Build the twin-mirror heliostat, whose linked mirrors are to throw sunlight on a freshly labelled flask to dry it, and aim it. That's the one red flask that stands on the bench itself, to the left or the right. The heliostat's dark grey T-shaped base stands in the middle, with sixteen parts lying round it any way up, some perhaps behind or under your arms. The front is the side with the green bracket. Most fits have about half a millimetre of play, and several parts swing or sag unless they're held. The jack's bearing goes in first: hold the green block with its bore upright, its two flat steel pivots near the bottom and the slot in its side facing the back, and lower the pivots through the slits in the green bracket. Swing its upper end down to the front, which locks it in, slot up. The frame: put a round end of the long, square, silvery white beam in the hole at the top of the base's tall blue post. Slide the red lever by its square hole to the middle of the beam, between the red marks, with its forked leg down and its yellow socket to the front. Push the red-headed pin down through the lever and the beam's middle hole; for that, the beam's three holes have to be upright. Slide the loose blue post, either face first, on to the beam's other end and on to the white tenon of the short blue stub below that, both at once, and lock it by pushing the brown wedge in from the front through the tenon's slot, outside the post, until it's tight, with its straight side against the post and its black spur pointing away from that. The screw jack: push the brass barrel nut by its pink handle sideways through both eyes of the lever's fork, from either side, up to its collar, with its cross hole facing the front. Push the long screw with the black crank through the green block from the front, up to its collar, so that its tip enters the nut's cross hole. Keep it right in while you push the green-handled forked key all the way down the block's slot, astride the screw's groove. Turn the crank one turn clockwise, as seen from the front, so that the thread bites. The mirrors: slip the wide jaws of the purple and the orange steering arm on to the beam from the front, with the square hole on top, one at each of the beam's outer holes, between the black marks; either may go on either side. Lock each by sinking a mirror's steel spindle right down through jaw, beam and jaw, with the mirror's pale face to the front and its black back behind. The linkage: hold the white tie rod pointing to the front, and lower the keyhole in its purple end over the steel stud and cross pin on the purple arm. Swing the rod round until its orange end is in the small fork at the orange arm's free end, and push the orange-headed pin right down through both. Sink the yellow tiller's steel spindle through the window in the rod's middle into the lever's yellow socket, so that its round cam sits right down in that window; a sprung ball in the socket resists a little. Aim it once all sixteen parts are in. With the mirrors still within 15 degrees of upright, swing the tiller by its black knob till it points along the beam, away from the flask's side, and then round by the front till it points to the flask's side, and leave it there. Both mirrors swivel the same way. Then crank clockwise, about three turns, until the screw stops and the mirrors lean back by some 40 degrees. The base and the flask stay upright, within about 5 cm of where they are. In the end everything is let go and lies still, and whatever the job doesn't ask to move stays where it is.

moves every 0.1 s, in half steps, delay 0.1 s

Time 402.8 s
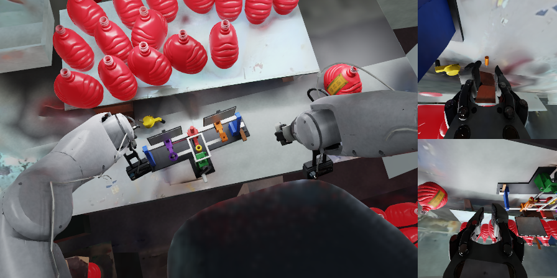C572 R549709326490595528407501464016e590583281 L431748329488597521414500450027e429628262

L498508506
L498504501
hold
hold
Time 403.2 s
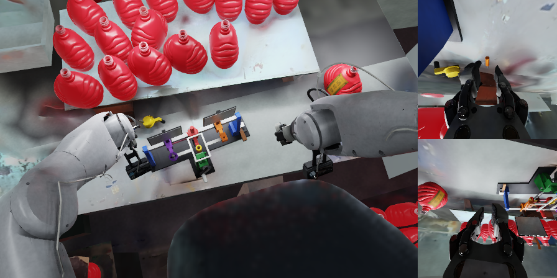C572 R549709326490595528407501464016e590583281 L431749330488597521413500451027e430630263

hold
L499514502501500502500
L501526504
L501528502
L499522502
L497516503502498501500
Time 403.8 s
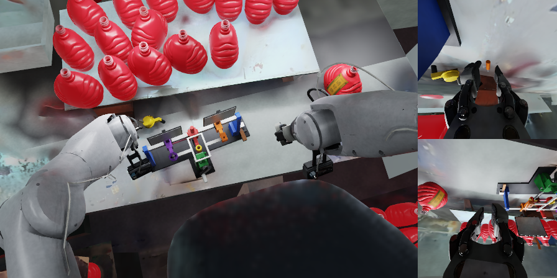C572 R549709326490595528407501464016e590583281 L431753331487597522413499451027e432634263

L499516504
L501510502
L501510502
L499512502
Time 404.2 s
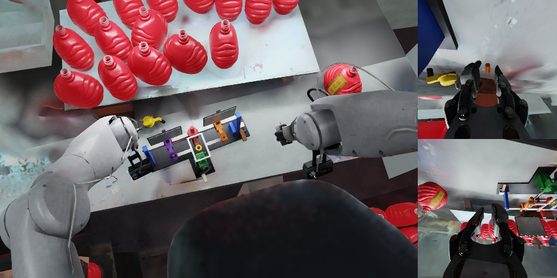C572 R549709326490595528407501464016e590583281 L430756331486596523413499451027e433637263

L499514504
L501508504500500500473
L501500504500500500473
L501498504502500501485
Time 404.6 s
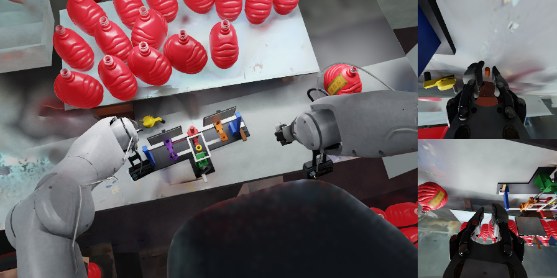C572 R549709326490595528407501464016e590583281 L430758331486597522413499451013e433639263

L500496506502500501491
L501496504502500501491
L501496504500500500491
L501496504
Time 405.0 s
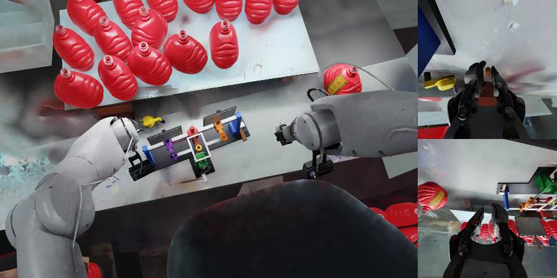C572 R549709326490595528407501464016e590583281 L430758331486597522413499451010e433639263

L501498504
hold
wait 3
L501468496503496497491
L501438488502494492491
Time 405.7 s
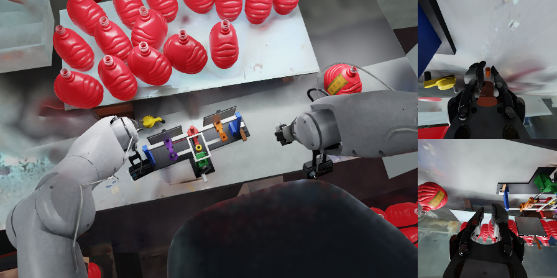C572 R549709326490595528407501464016e590583281 L430757331486597522413499450010e432637263

L497422466502486484491
L495426447504478476491
L498432435503474472491
L500432436506474470491
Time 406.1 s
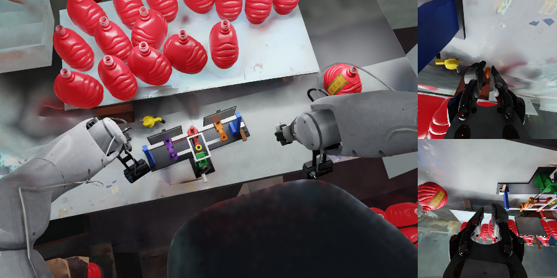C572 R549709326490595528407501464016e590583281 L430743324496597524420511441010e420623257

L507438444506476470491
L511444449504476470491
L521450460505474472491
L523454467505474472491
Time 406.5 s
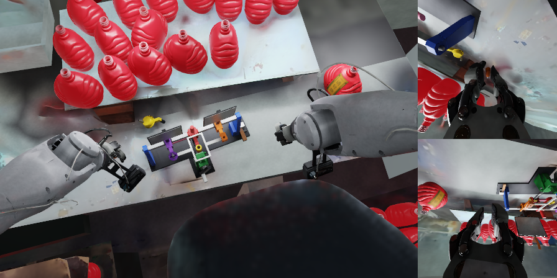C572 R549709326490595528407501464016e590583281 L431731314510595529437529428010e405614243

L530458473506476470491
L529462477506476470491
L534466480506476470491
L536470483505476472491
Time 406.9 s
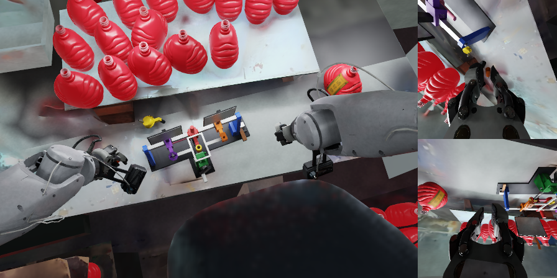C572 R549709326490595528407501464016e590583281 L437722309523590536458543420010e398613232

L539472485503476472491
L540474488504476470491
L542476490506474470491
L542480488503476472491
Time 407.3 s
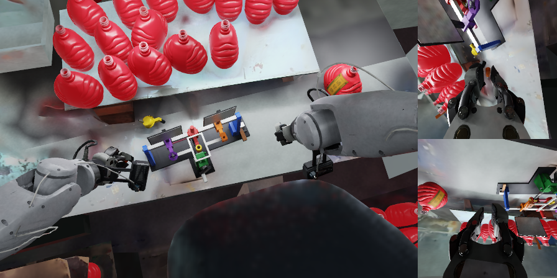C572 R549709326490595528407501464016e590583281 L444716308534583545483553417010e393615224

L544478489503476472491
L543478493505476472491
L544480489504476470491
L544480489504476470491
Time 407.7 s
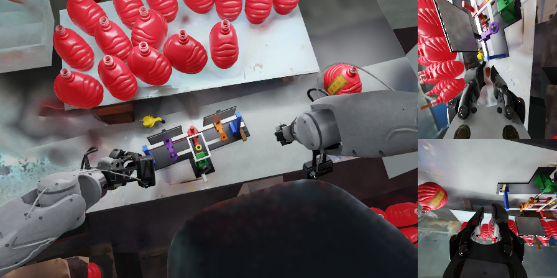C572 R549709326490595528407501464016e590583281 L452711307540573556510557418010e391618219

L544480489503476472491
L544480489503478472491
L546480489503478472491e495528486
L546482491503476472491e496530493
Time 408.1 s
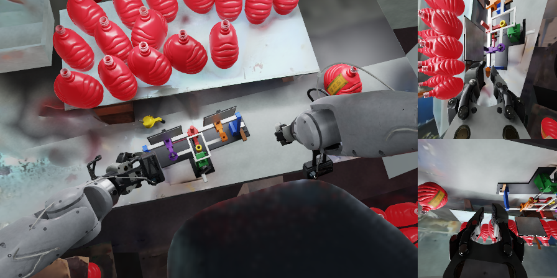C572 R549709326490595528407501464016e590583281 L460706307542562566536556425010e390622216

L548482492504476470491
L550484492503478472491
L553486495503478472491
L557488496504478470491
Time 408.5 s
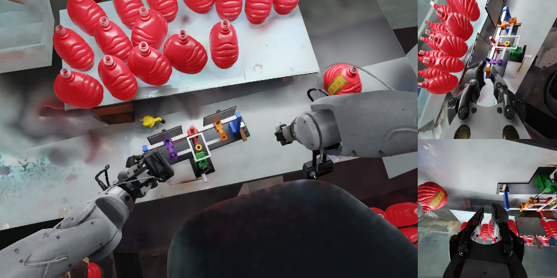C572 R549709326490595528407501464016e590583281 L468701308540550577560549437010e390627218

L560492499504480470491
L561494504503480472491
L564496509503478472491
L569498512504478470491
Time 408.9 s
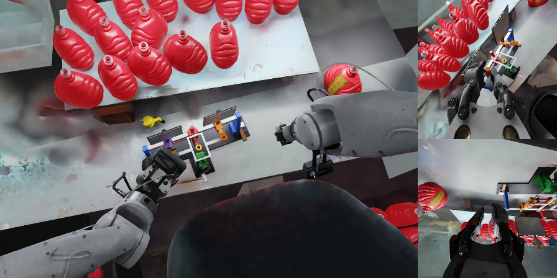C572 R549709326490595528407501464016e590583281 L478698310534539585579537451010e394636226

L571506521503480472491e545590541
L570510527503480474491e555600535
L547510517501486482491
L549512519502488484491
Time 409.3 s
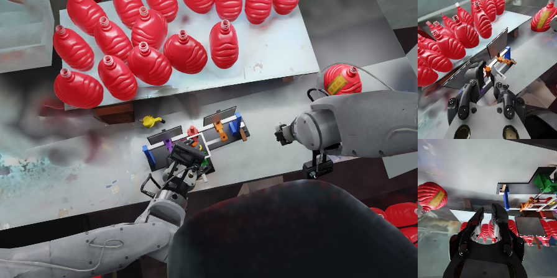C572 R549709326490595528407501464016e590583281 L491699315527531591591523465010e403652234

L551514532505484481491
L556518529501484480491
L547520527499484481491
L541516523500486484491
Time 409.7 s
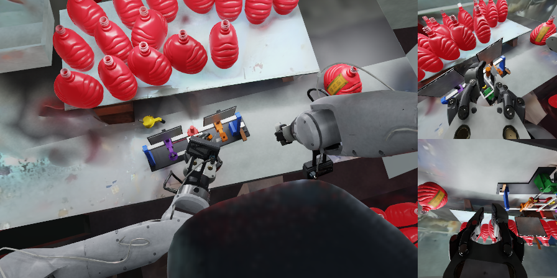C572 R549709326490595528407501464016e590583281 L501700321521525594596513475010e414669233

L536516520502488486491
L529512516501492490491
L522510512500494492491
L514510508502496494491e536536474
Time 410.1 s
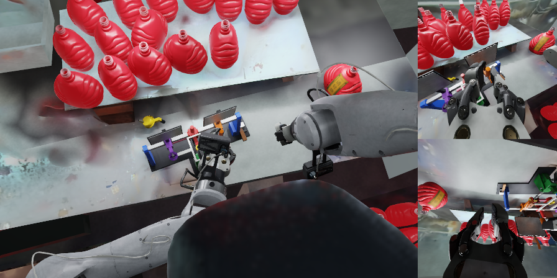C572 R549709326490595528407501464016e590583281 L507703325516523596598504482010e425680231

L509514504e530536466
L504520501499496498491
L503516503
L508514502501498498491
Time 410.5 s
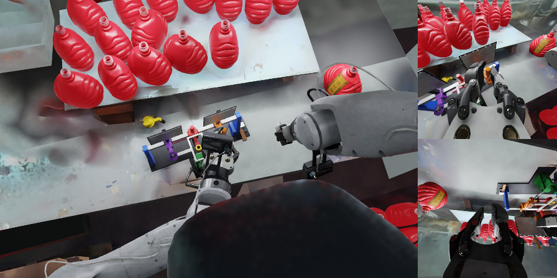C572 R549709326490595528407501464016e590583281 L509705327514522597599503485010e431685227

L508514502e530528466
L506510500e527530462
L499510498
hold
